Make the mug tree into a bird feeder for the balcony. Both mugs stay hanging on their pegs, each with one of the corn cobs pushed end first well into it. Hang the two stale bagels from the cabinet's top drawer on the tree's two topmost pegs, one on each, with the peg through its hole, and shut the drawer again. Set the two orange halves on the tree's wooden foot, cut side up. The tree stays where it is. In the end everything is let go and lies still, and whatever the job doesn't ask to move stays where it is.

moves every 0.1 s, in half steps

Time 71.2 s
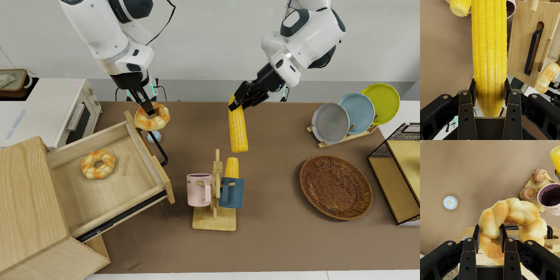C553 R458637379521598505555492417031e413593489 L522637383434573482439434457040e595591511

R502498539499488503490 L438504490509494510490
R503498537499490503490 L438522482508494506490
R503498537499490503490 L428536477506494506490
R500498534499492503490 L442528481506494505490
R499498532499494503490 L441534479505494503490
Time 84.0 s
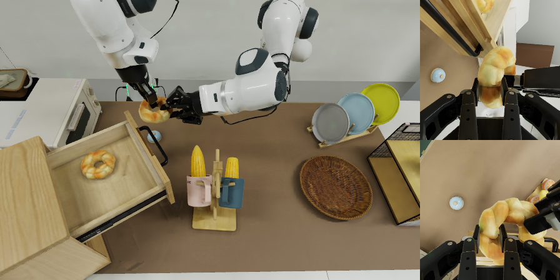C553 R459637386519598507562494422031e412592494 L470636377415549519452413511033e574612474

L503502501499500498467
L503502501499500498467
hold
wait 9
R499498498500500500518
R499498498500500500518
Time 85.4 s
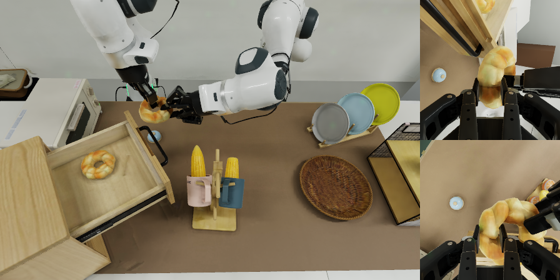C553 R459637386519598507562494422034e412592494 L470636377416550519451414511032e574612474

R499498498500500500518
R499498498500500500511
L497496503
L497494503
L497494503
L497494503
L497494503
L497494503
L497494503
R494476495 L499494503
R490450495 L499496503
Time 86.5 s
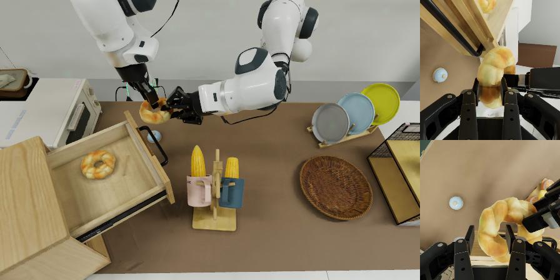C553 R459635386519598506562493422049e412592494 L470636377416551519451414511032e574612474

R480428490501506502500
R471416486503510501500
R461448475504524501500 L525496492490500501490
R456482466504538501500 L549496483479500500490
R457512463507542502500 L575494472468500499490
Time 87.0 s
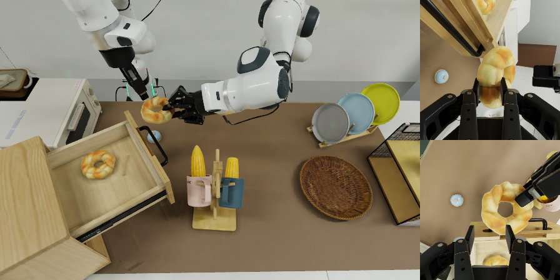C553 R453625383520598503552492415049e412592491 L473635376415550517452414515032e575610476

R461524464506544500500 L594494466462500499490
R470522465503538501500 L592498471461500497490
R471522467500538500500 L592500473461502496490
R470522470500540500500 L593504475459502496490
R469522474501538502500 L585506476460502494490
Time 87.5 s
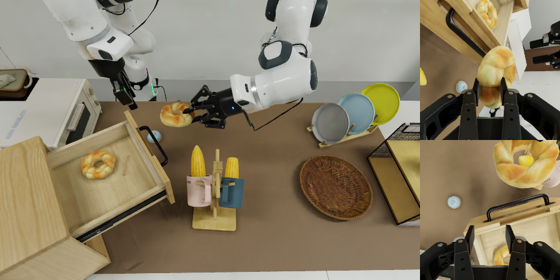C553 R448628377520598499529493405049e411593489 L489633370414551505453418534032e581605481

R465526475501538502500 L588508474460500494490
R462528474501538502500 L592506473460500492490
R465528475501536502500 L587506477462502493490
R463528476501538502500 L589504476460502492490
R462528474499540503500 L592504473458502492490
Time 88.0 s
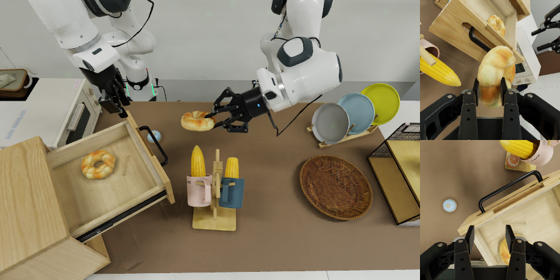C553 R442631371520598495506494400049e410593489 L505632364415552492452429552032e586600487

R463526476499538503500 L584502474460502494490
R461528477499538503500 L586500473460502494490
R461528477501540502500 L585498471459502496490
R462526480501536504500 L577496472463500497490
R462526478501538504500 L578496467460500498490
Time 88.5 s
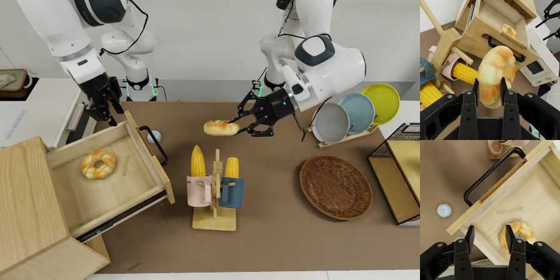C553 R437634367518598491482494402049e409593489 L521632359416551480451445567032e590598491

R460528473501542504500 L578494461458502499490
R465526475499536503500 L564496463462502499490
R460530473499540503500 L561496454460502498490
R457532471501544502500 L560496443455502497490
R464528478501536504500 L543496451463500497490
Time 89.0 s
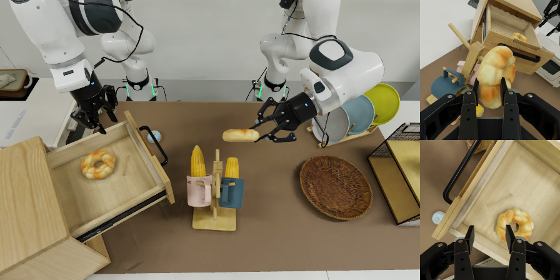C553 R431638361516598486459494409049e409593488 L535631352416544468451463579032e593597492

R463528476501536504500 L542498439461500497490
R462528472499538504500 L539500423457502497490
R468524479499532503500 L528504430463502497490
R471522482501528502500 L524508415463502497490
R472520486501524502500 L519504400459502496490
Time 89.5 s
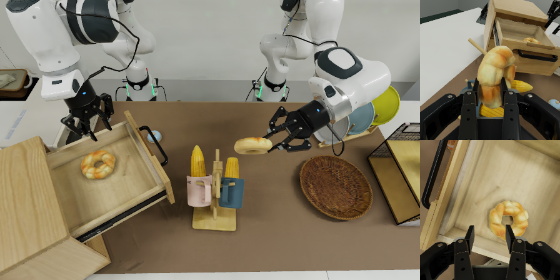C553 R426641357513598484441494419049e409594486 L542631343416537459450481585032e594598489

R477518486501520504500 L512500406463502497490
R479516488499516504500 L505502396461502497490
R482514489499514504500 L500502387459502496490
R482512491499512504500 L497502390461502497490
R483512493499510504500 L493504383461502497490
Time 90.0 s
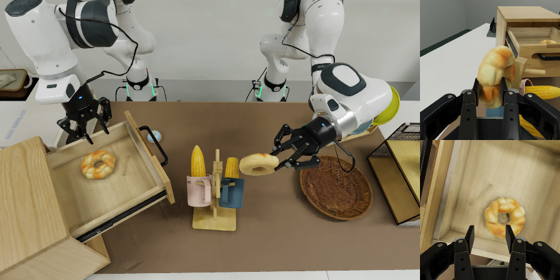C553 R424642355511598483434494425049e408594485 L544632329417528452450501587032e593604480

R486512494499508504500 L491504377460502498490
R486512494501508504500 L490502382460502498490
R488512495501506502500 L489502378460502498490
R489510497 L486504375458502499490
R491508497 L486502381460500498490
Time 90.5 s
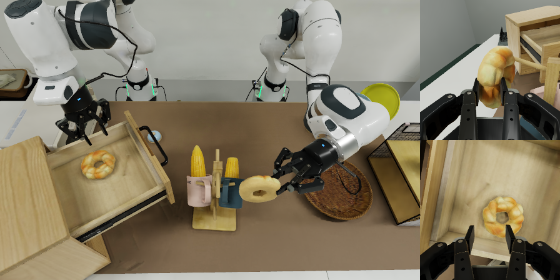C553 R423643355511598483432495427049e408595485 L543633313417518448451521585032e592614467

R491508497 L461506397464500499490
R491508499 L438508415466500500490
R493508498 L435504434473502502490
R494506500 L428504458482500502490
R496504501 L431504473488500502490
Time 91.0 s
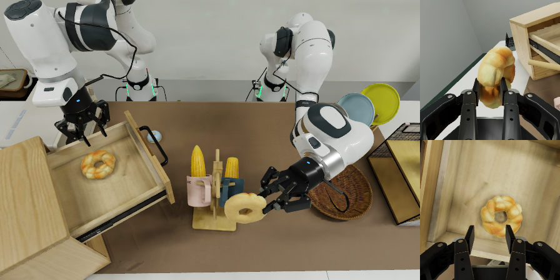C553 R422644354510598483431494428049e408595485 L533635304416511446452533581032e589625458

L434502483490498501490
L452500486492498500490
L458500488494498500490
L467502487
L469504487
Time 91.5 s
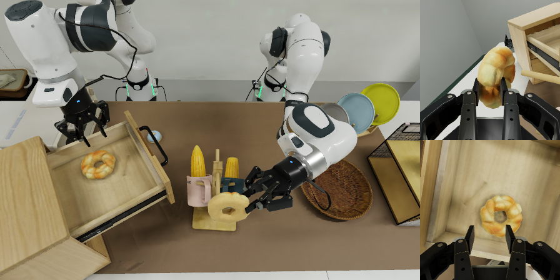C553 R422644354509598483431494428049e408595485 L524636305416510446452534581032e586626458

L471504488
L473504488
L477504486
L477506486
L477506486
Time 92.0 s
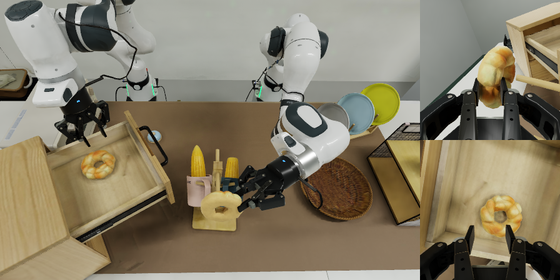C553 R422644354509598483431494428049e408595485 L519636305416510446452534581032e584626458

L481504487
L485504486
L491502484
L495502485
L495502485
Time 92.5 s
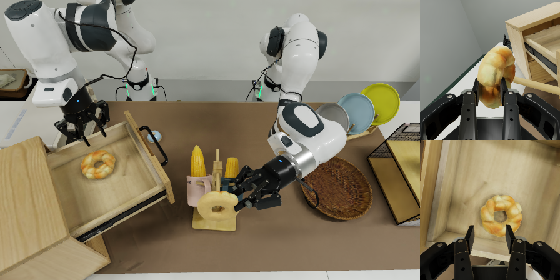C553 R422644355509598483431494428049e408595485 L518636306417510446452534581032e583627458

L495502485
L495500485
L498498488
L500496492
L503494495
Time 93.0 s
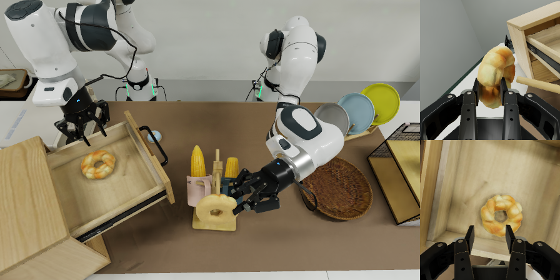C553 R422644355509598483431494428049e408594485 L517637304417509445451536580031e583629457

L503494497
L502496499
hold
L499502504
L499502504
L499502504
L501502504
L501504504
L501502504
L501502504
R501524497500500500509 L501510529
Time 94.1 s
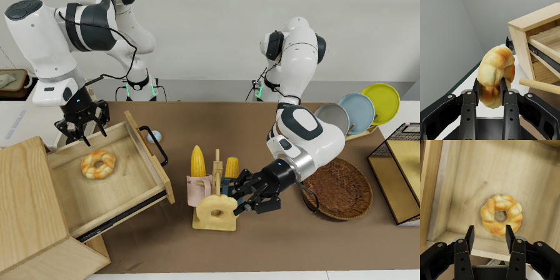C553 R422644355509598483431494428049e408594485 L517636303417508445451536579031e583629457

R503548497500500500509 L502516554
R503576497501500502508 L504518572
R504586499 L505514582
R506580500 L507510582
R507562502 L508506573
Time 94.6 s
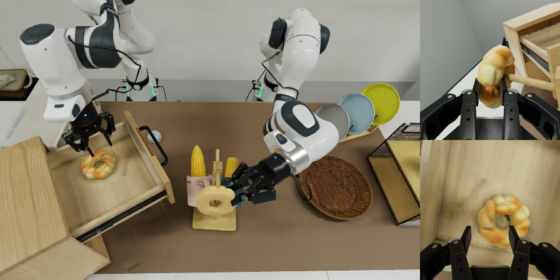C553 R422657354509598483431494428057e408595485 L516640311416507446451536580031e585621462

R505550503 L510506558
R504538501 L510508545
R504532501 L510506532
R504526501 L510504526
R504522499 L509502522
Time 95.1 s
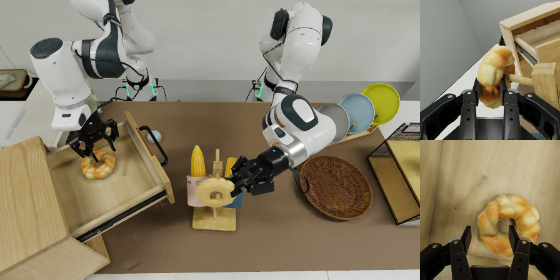C553 R422664354509598483431494428057e409595485 L517641316416508446452535580031e586616466

R504520499 L508502518
R504520499 L508502518
R506520498 L507502517
R506518498 L507502517
R506512498 L507500515
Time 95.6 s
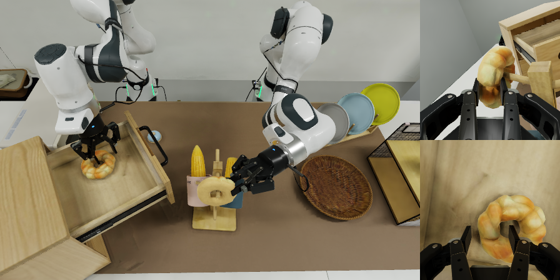C553 R422668354509598483430494428057e409595485 L517642318416508446452535580031e586615467

R503506497 L506500513
R503502497 L506500513
R503500497 L506498511
R503500497 L506498511
R503500497 L504498507
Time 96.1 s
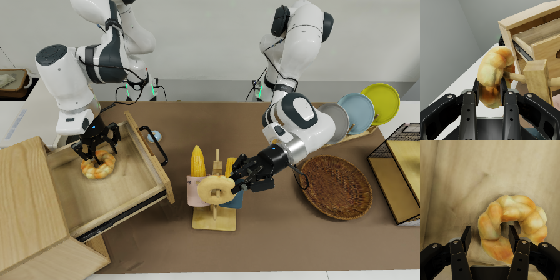C553 R422668354509598483431494428057e409595485 L517642319416509446452536580031e586614468

R503500497 L503496503
R503500497 L503496501
hold
hold
hold
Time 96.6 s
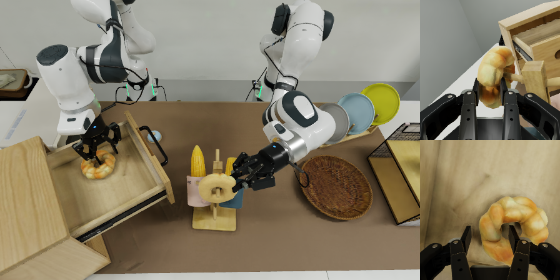C553 R423668354509598483431493428057e409595485 L518642320417509445451536580031e586613469

hold
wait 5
R499500496500500500460 L499500496500500500523
R499500496500500500460 L499500496500500500523
R499500496500500500460 L499500496500500500523
R499500496500500500460 L499500496500500500515
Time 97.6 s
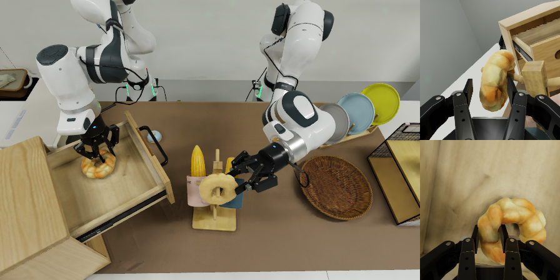C553 R423668354509598482431493428033e409595485 L518642320417509445451536580053e586613469

R499502498500500500466
R497502499500500500467
R498502501500500500468
R498502501500500500468
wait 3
L499502498
R500476500 L523500514
R500448500 L547498529
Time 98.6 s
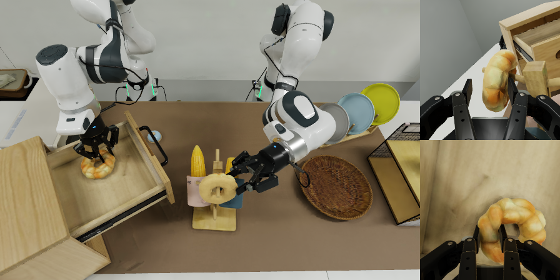C553 R423667353509598482431493428031e409595485 L519641319417509445451536579054e587612470

R503424503497500499490 L567494548
R507406508497500499490 L580490569504502501500
R509416516 L570486575504504501500
R511410522496500499490 L554480592517504501500
R512404526495500497490 L539478603530506501500
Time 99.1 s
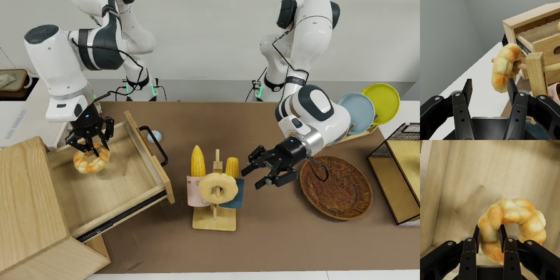C553 R423654351509597477432490428031e409594486 L530639324418509444449532580054e591607475

R513422527 L523484593529506499500
R517416533496498499490 L518482597537506499500
R522410535496496499490 L517484600546506498500
R521428533 L514492586539504498500
R528438542500482500490 L516488589542504499500
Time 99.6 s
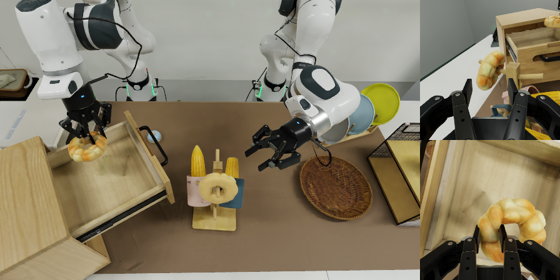C553 R425641353511596473433487427031e408593490 L532634334417520447449515585054e592600485

R536450549501470502490 L515490596548504500500
R545466557503456503490 L516488604554504500500
R553476561504450501490 L515482608558504498500
R556482564506446500490 L511482610560502498500
R556486566508444500490 L509484608561502500500
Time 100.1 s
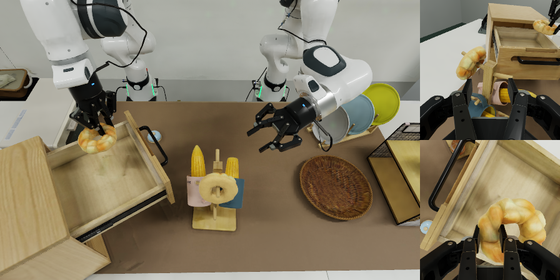C553 R432638359514596477456485411031e409592493 L533628346417533456450488586054e594596493

R556488566508444500490 L496490602563502499500
R556488566506444500490 L488496596563502499500
R556486566506444500490 L474502586562502497500
R555484567506442500490 L463504575562502497500
R555484569506442498490 L448506562562502497500
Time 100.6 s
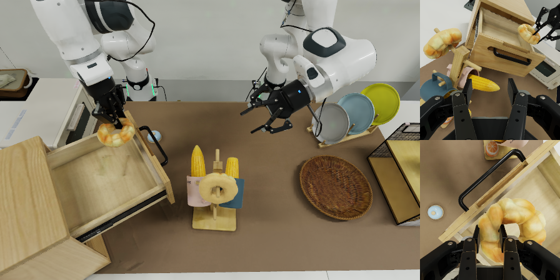C553 R440638367518597486491487401031e409591494 L527625359416545471451458577054e594595498

R555482567506442498490 L437508553562500497500
R555482567506444498490 L427512542560500496500
R554482565506444500490 L420516533560502496500
R554482565506444500490 L417518528561502495500
R556482564506444500490 L416518526561502495500
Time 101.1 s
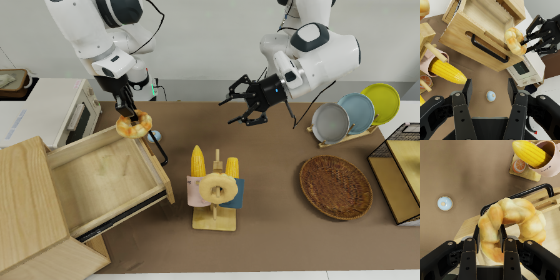C553 R448639375520598495526490404031e410591494 L512625367414550488452433557054e591597493

R553482561506444500490 L417516524561502493500
R552484559506446500490 L417514524559502494500
R545484551506454498490 L419514521559502494500
R539484544506460498490 L419514521559504494500
R530486535506470498490 L417518522556504493500
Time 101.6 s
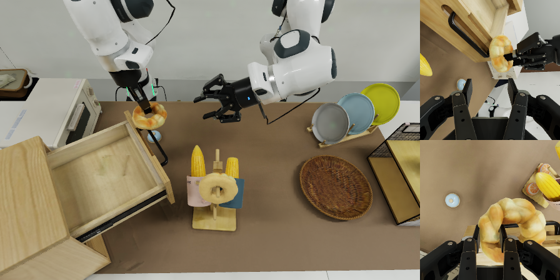C553 R455638382518598502553492416031e412591494 L494625371414550506454417530054e586603482

R526486530506476498490 L415520523554504491500
R520486523506484498490 L440518517539504492500
R517486522506488498490 L442524516527504492500
R517486520506492498490 L448530516518502492500
R515486520506492498490 L450532520515502493500
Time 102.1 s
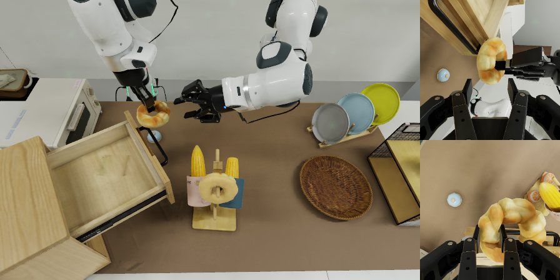C553 R457638384518598505560493421031e412592494 L481629374414548517454412514054e581610474

R514486519503494497490 L464528518510502493500
R514484519503496497490 L468526512506500494500
R512484517 L474524510505500494500
R512484517 L476522510502500493500
R511486515 L478522509502500493500
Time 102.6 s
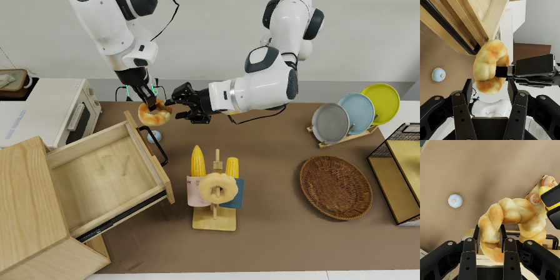C553 R458637385518598506562493422031e412592493 L474632376414548519454412512054e578611473

R506490513 L482522508502500493500
R502494508 L484522509502500493500
R497498505 L486522509502500493500
R497500503 L486522509502500493500
R496500501 L488520508502500493500
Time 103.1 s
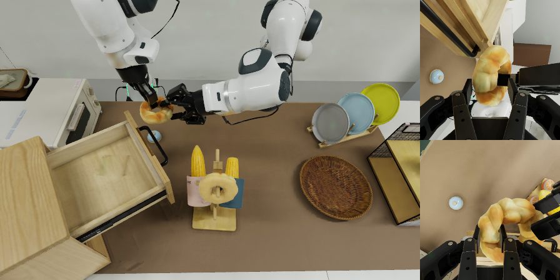C553 R459637386519598507562493422030e412592493 L471634376414547519454412512054e577612473

L494518506502500493500
L498514507502500493500
L502512506502500493500
L502512506502500493500
L502512506502500493500
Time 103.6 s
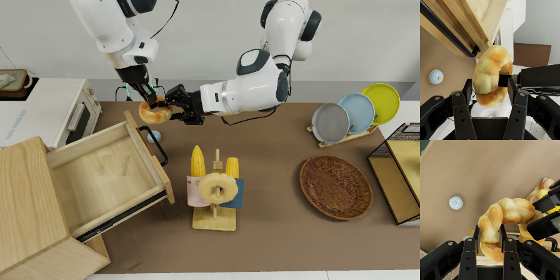C553 R459636386519598506562493422030e412592493 L470635377414548519454412512054e576612473

L504512505502500493500
L504510505
L503506503
L503504503
L503502501
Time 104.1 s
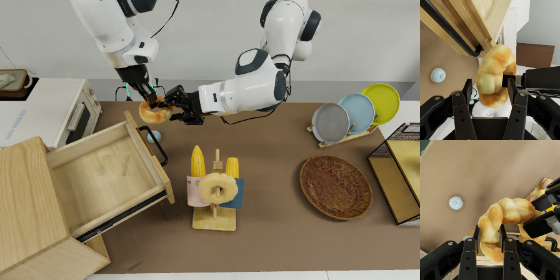C553 R459636386519598506562493422030e412592494 L470636377415550519452413511054e576612473

hold
hold
hold
hold
hold
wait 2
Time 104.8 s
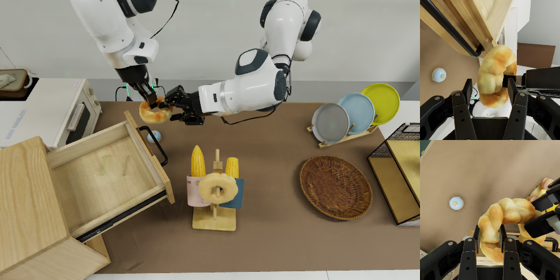C553 R459637386519598507562493422030e412592494 L470636377416550519451413511054e576612473

hold
hold
L501498502500500500460
L500498500500500500460
L500498500500500500460
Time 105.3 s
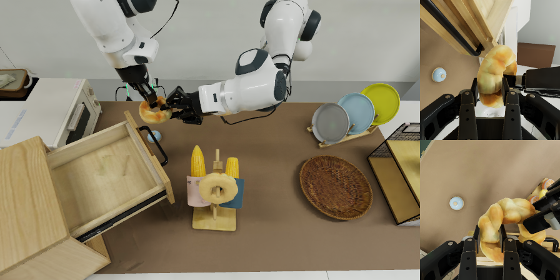C553 R459637386519598507562494422030e412592494 L470636377416550519451413511035e576612473

L502498499500500500464
L500498500500500500466
L500498500500500500466
L500498500500500500466
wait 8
R499500498500500500518
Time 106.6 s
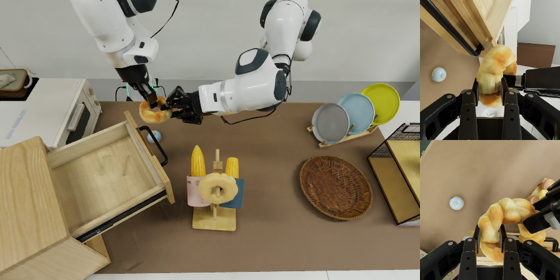C553 R459636386519598507562493422030e412592494 L470636377416550519451413511033e576612473

R499500498500500500518
R499500498500500500518
R499500498500500500512
hold
hold
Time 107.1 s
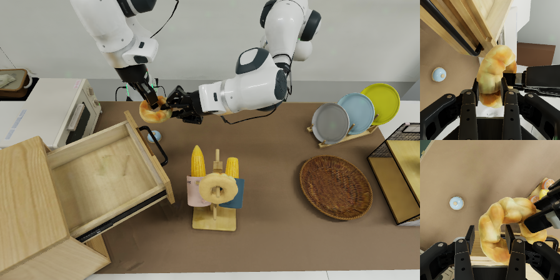C553 R458636386519598507562493422048e412592494 L470635377416550519451413511033e576612473

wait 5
R497476497
R492452496
R487426493499500503500
R486410494498500507500
R495428491493504519500 L512502498489500499490
R505456488487506531500 L523500495480502498490
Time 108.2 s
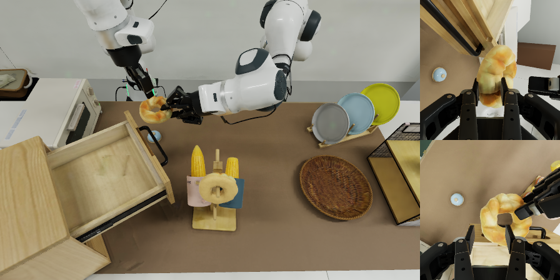C553 R457624385516599502561491421048e413592493 L470636377416551519451414512033e576612473

R517480488483508539500 L541500491465504496490
R527494492482510541500 L557498488455506495490
R524496490482508535500 L568496491448506495490
R517496486484508530500 L576496495446506494490
R508494485486506523500 L579498498446506494490
